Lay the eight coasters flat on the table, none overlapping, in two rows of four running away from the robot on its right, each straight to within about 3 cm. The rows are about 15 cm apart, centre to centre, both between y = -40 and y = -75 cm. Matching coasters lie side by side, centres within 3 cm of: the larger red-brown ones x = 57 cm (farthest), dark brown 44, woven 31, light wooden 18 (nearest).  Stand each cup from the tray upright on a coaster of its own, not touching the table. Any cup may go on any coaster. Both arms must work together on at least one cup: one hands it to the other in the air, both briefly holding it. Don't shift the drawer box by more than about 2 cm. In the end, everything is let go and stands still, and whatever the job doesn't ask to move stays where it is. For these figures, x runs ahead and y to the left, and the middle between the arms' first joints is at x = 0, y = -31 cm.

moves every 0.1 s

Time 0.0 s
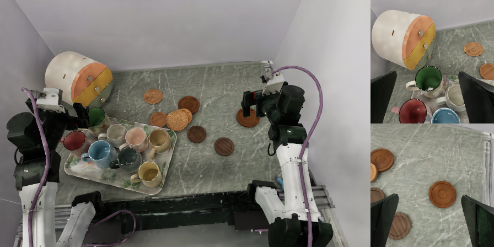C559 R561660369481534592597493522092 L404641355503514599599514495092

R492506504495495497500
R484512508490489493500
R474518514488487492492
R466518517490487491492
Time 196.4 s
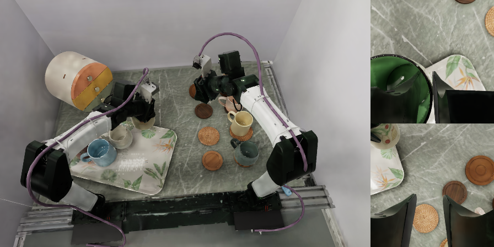C559 R507666384429554545555502584038 L465691375554565554573497431014

R472495507500483505500 L543465497513517494490
R472501502499481505500 L545465495512519493490
R473503499499479506500 L544465497512520493490
R472501500499478507500 L544464498512520493490
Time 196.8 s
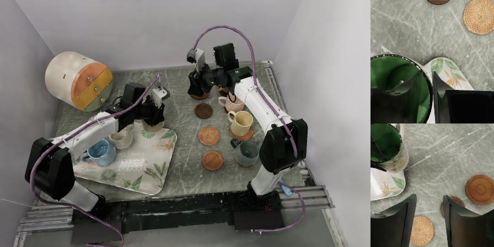C559 R500664389421549537544503590038 L475692371562565545561496421014

R470506498498482505500 L542464497512522492490
R472509495497487503500 L535464498511522492490
R473509494497490502500 L528465500511521493490
R476507494498492502500 L523466502510518493490
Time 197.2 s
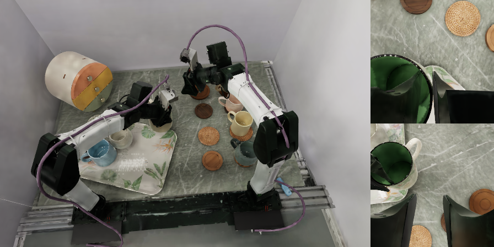C559 R493666390417548530536504593038 L482691368569563535548496412014

R480505496498494502500 L519466503510514493490
R484506496498495501500 L515467503509510493490
R485506496497496501500 L513467505509508493490
R485507497497496501500 L513467506509506493490
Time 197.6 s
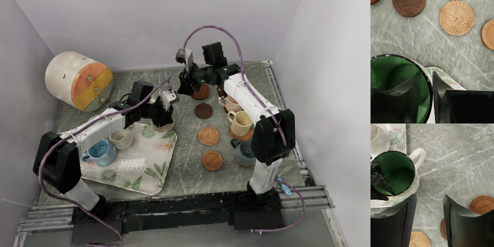C559 R490666391416546529534503594038 L483691367571563531543496410014

R486508497496497500500 L512466507510506493490
R486508498496497500500 L512466508510505493490
R489507497496497500500 L511468507509505494490
R492507496497498500500 L509474506507503495490
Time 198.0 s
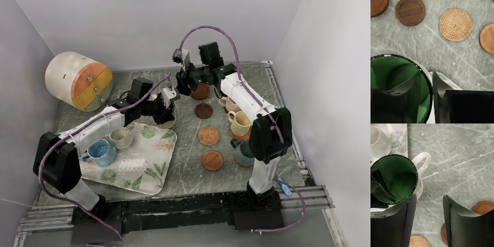C559 R487667392415545528533503594038 L485686369574559532540499408014

R495507495497498499500 L505483503505502497490
R496507494496498499500 L502491500503501498490
R496508493496498499500 L501495499
R496508493496498499500 L501496499
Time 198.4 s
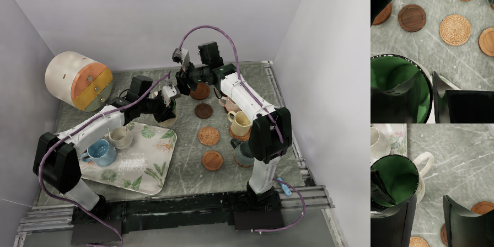C559 R486666392415545528533503595038 L486684369576557532538500408014

R497508494496498499500 L500496499
R498508495496498499500 L500496500
R500506496496499499500 L499497500
R501503496497499499500
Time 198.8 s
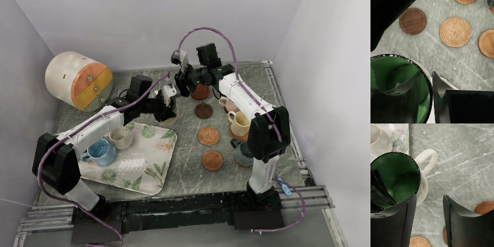C559 R486669391416547526532506595038 L487682369577556532538502407014

R500499497 L499502499
R500496498 L498504499
R499497499 L498505499
R499498499 L498505499
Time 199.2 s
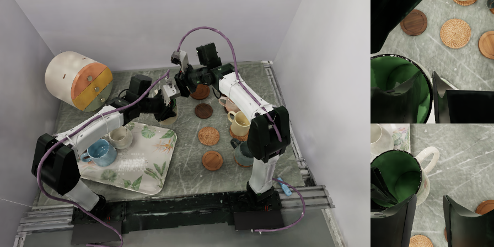C559 R486669390416548525532507595038 L487682369577555533538502408014

L498505499
L498505499
L499504499
L499502500
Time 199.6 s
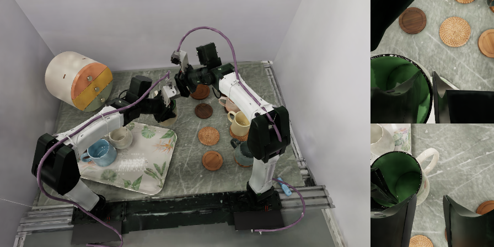C559 R486668390415547525531507595038 L487683369576556532538502407014

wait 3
R495502499
R489503499
R484505498
R482507500
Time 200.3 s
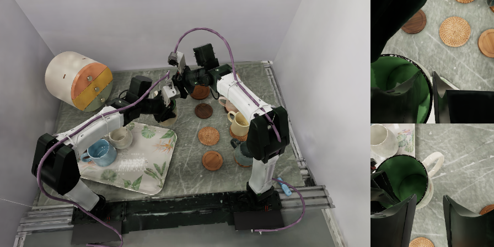C559 R482668388415547522529507596038 L487683369576556532538502407014

R483510503
R484512506501503500500
R485517508501504499500
R486522508501504499500
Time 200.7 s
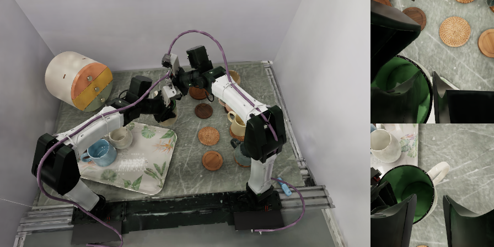C559 R477669387414546522527506596038 L487683369576556532538502407014

R487529508500504499500
R489535508500504499500
R489540508499504498500
R489540508499504498500
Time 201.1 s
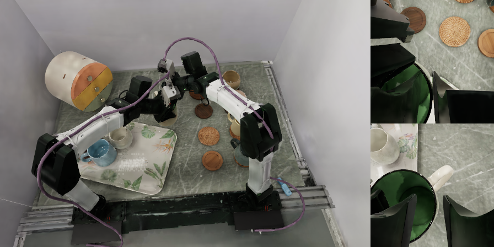C559 R472677388414546521527506596038 L487683369576556532538501407014

R493529509500504499500
R498519508501504499500
R502511507501504500462
R503508507501504499462
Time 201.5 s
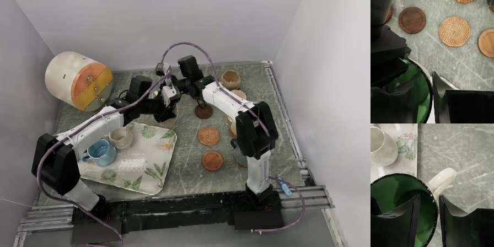C559 R470680389414546522528507596022 L487683369576556533539501408014

R504510506501504499474
R505510502500501499484
R505509501500500499485
R506509501500500499485 L502498499
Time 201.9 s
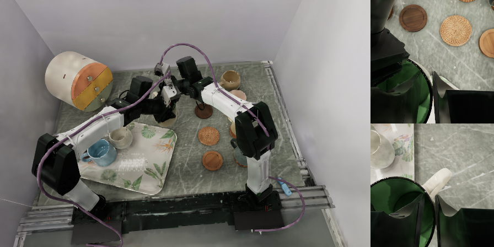C559 R469681389415546524530506595016 L486684369575557533540501408014

R506508501 L503498499
R506508501 L502498499
R506508501 L503498499
R507508501 L503497499
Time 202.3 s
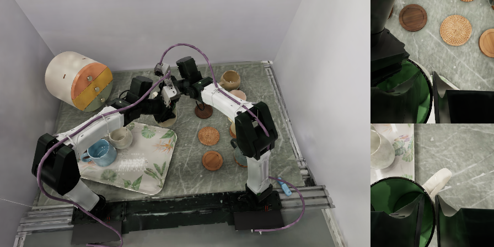C559 R469681389414546525531506595015 L486684369575557533540501408014

R506508501 L503497499
R506507501 L503497499
R506507501 L503497499501502499521
R507507501 L503496499501502499521
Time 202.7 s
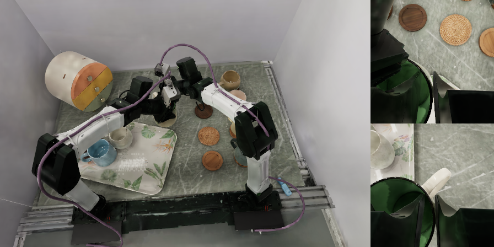C559 R470682389415546525531506595015 L487683369577556532537502407023

R507507501 L502496499501502499519
R500498500 L496503502498496501500
R494485501502500503490 L492516498493494504500
R493478503504500504490 L490523495490494506500
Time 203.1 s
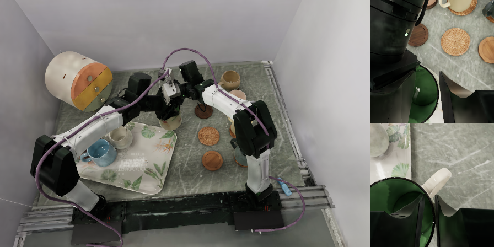C559 R473688389417551523531508595015 L489677370581549533533508406033

R493478504504500504490 L490524496490494506500
R493479504504500504490 L486509494490491505500
R493479503504500504490 L482493493491487503500
R494483502503500503490 L484488493494489502500
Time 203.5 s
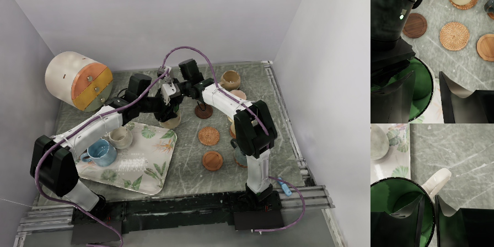C559 R472686390416549524531507595015 L487679369577554534540502408033

R496488500502500503490 L484470494497488499500
R498490499 L486460496499488498500
R499492500 L488463498499488498500
R509493508501507501490 L477472498499486497500
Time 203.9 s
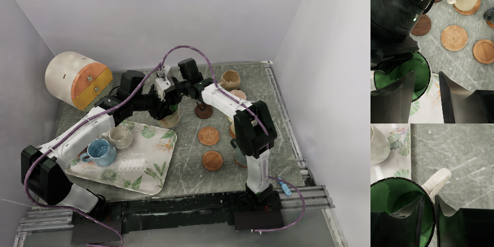C559 R471685390416548524531507595015 L483669367574553542549500413033

R518492517501513501490 L465486497498484497500
R521493519501515500490 L465497496498486498500
R529496526501516499490 L465508497497484498500
R539502533500517498490 L472513498497484498500
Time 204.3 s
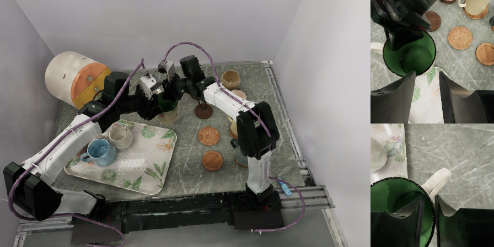C559 R473680393417545532538507592015 L473666365569551551561497421033

R546506539499519497490 L472517499497483497500
R538507532500515497490 L481510502499487497500
R536506533500515497490 L480505505501486496500
R534504533500514498490 L480503506501485496500
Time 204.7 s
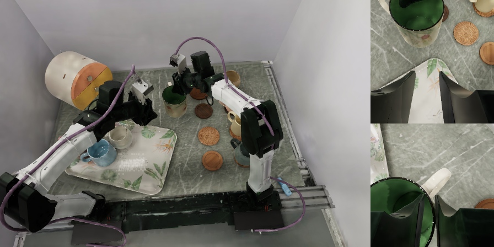C559 R483680402422546542550507586015 L467669363563551558570493429033

R537503538500516498490 L474508504501482496500
R531506532499513498490 L480506504501486497500
R536512535498515497490 L479506505501485496500
R538519536496515496490 L479506506501485496500
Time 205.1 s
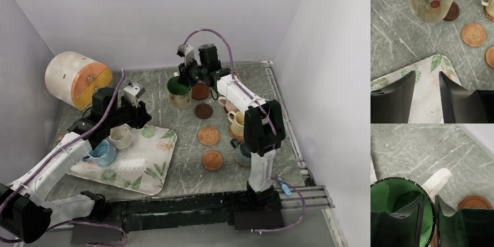C559 R490674410425542551558505581015 L460671362556550566579491439033

R540523539495516496490 L473511505500482495500
R534527532494514496490 L479508504501486497500
R537529533494515496490 L479506504501485496500
R539529532493515496490 L479506505501485496500
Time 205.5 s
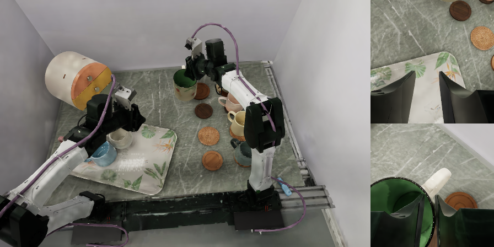C559 R498673418431542559566505575015 L454674362549549572586487450033

R542526538494517496490 L474510504500482496500
R547525542494518496490 L470513503500481496505
R551526543494520496490 L470513503500480496505
R549528540494519496490 L471512503501480495500
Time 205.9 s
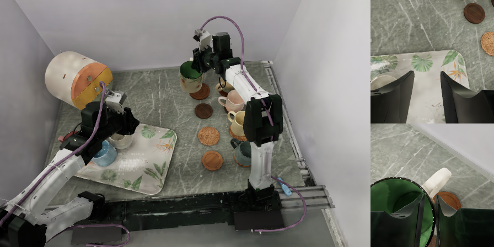C559 R507672429439541567575505566015 L445677360538549579592483465038

R547536538493520496490 L470513504500479495500
R545544536493520497490 L469515503500477495500
R539545531493518497490 L473513504500480496500
R531552522493516497490 L473516504500480496500
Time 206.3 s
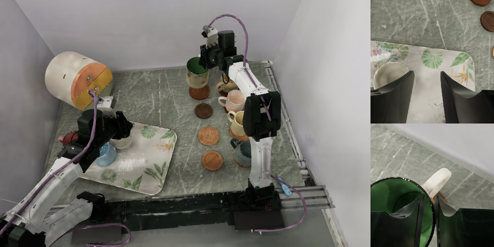C559 R516677437448544573583506555015 L438681359525548584596479483038

R523551516495514497490 L474516504501480496500
R516547512498512497490 L475517504501481496500
R514543510498510497490 L481513504501485497500
R514543508498509497490 L485511505501487497500
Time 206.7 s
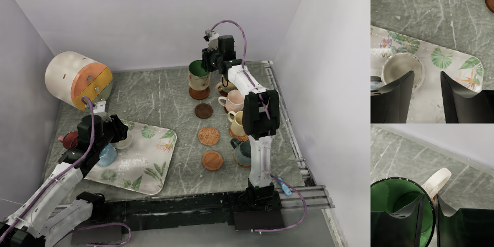C559 R519683439454545576587507549015 L432686359514549586597475498038

R512538507498507497490 L488510506501488498500
R511538507498506497490 L490513504501488498500
R510539506497505497490 L491513504501489499500
R510539506497505497490 L492512504501490499500
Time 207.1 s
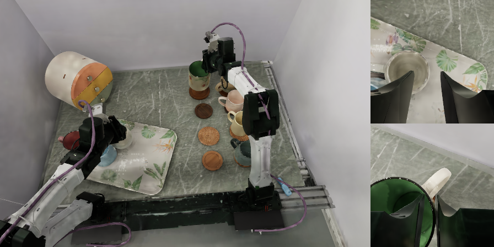C559 R519685440455544578588506547015 L429689359507549587596473507038

R510541505497505497490 L493511504501491499500
R510543504496505497490 L494511503501492499500
R510543504496505497490 L495512503501493500500
R510540504496505497490 L496510502500495500500
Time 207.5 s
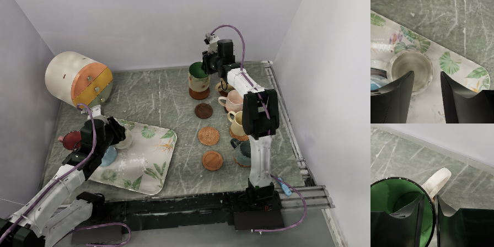C559 R519687440455544578588506547015 L427691359502548588595472513038

R510537504496505497490 L498507503501496501500
R510535504496505497490 L499506503
R510534504496505497490 L499506503
R510534504496505496490 L499507502
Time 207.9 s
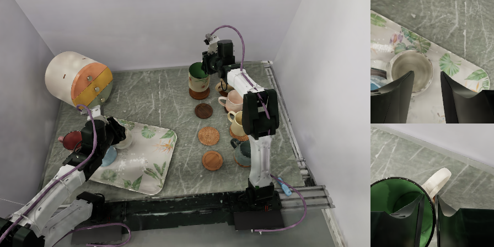C559 R519688440455543578588506547015 L427691359501547588595471514038

R510535503496504496490 L498507502
R509533502496504497490 L499507501
R507525500496503497490 L499504501
R505510500
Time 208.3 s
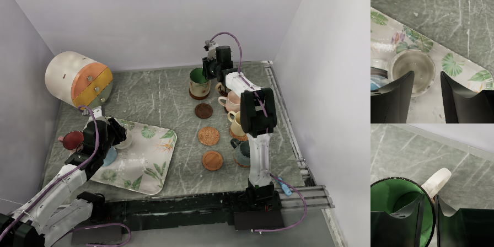C559 R521698441459549577590506543015 L426693360499548588595472516038

R503495502
R501488502
R500488501
R500488501
R499489501
R499489501
R498489501
R499489501
R499489501
R499489501
R499490501
R499490501
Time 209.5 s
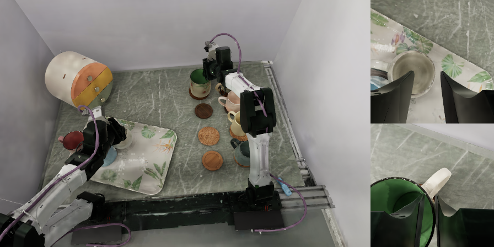C559 R521699441460550577590505543015 L426692360499547588595472516038

R499490501
R499491500
R499493500
R499496499
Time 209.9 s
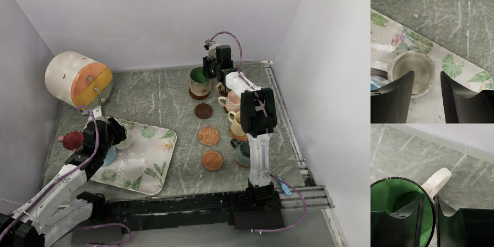C559 R521696441460548578590505543015 L426692360499547588595472516038

hold
R500503499
R500505499
R500505499
R500510499 L505505500
R501515499 L511509500
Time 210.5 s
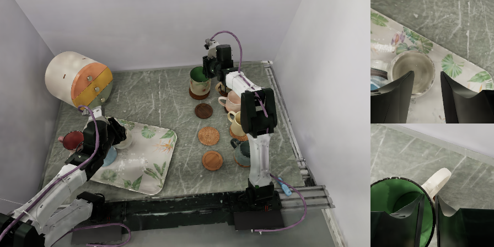C559 R521696441460547578590505543015 L427693360500548588595473515038

R501520499 L514515504
R500525499 L514517508
R500526499 L509517516503497499500
R500526498 L507515522504497498500
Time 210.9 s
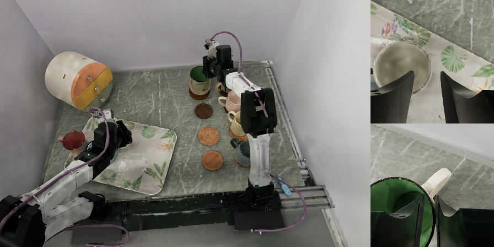C559 R521695442459546579590505543015 L431702360501552585596475515038

R501525497497500500520 L507514526506497497500
R501525497497500500520 L507514526506498497500
R503512493496501500519 L505510517505498498500
R507504485492503498500 L502506509503498498500
